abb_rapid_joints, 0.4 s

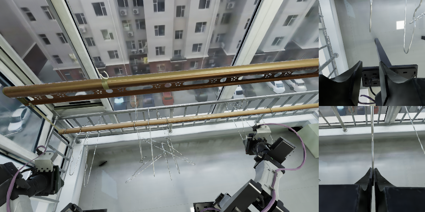R joints -52 72 39 -7 -42 -31, 276 -500 137, 88 -4 -48, -2 -100 3, 2. L joints 45 45 53 -76 24 44, 128 374 177, 53 -4 -85, -7 -100 1, 29. Camera -41 -64 859, 63 -1 -78, -5 -100 -3
T_ROB_R: MoveAbsJ [-52.1,71.7,39.1,-7.5,-42.0,-31.4], vmax, fine, tool0;
T_ROB_R: g_MoveTo 2.5;
T_ROB_L: MoveAbsJ [45.3,45.5,53.3,-75.8,23.9,44.4], vmax, fine, tool0;
T_ROB_L: g_MoveTo 29.1;

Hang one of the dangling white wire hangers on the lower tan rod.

T_ROB_R: MoveAbsJ [-57.5,72.0,33.4,-9.9,-50.5,-39.3], vmax, fine, tool0;
T_ROB_R: g_MoveTo 0.0;
T_ROB_L: g_MoveTo 29.9;
